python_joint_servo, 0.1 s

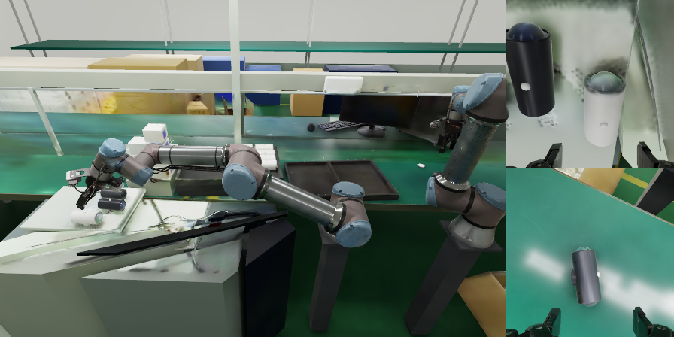R joints 66 -95 116 -108 -96 -50, 421 -341 127, -9 -6 -99, -44 90 -2, 73. L joints 174 -23 27 -130 -87 -4, -43 1298 108, 1 60 -80, -100 1 0, 74. Camera -861 599 796, 85 4 -53, 5 -100 0
right.servo_j([1.148, -1.651, 2.028, -1.879, -1.670, -0.865])
right.gripper.move(0.073)
left.servo_j([3.041, -0.407, 0.470, -2.264, -1.520, -0.062])
left.gripper.move(0.074)

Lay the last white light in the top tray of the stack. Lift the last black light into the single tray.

right.servo_j([1.253, -1.422, 2.024, -1.974, -1.824, -0.881])
right.gripper.move(0.074)
left.servo_j([3.049, -0.383, 0.427, -2.245, -1.521, -0.060])
